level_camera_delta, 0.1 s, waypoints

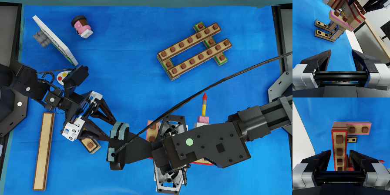R 61 597 9, 6 100 0, 11 0 99, 47. L -90 670 75, 87 17 -47, -26 -64 -72, 53. Camera 770, 1 97 23, 100 -1 0

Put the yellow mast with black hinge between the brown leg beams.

R500465503499500502501 L470487493518520493499
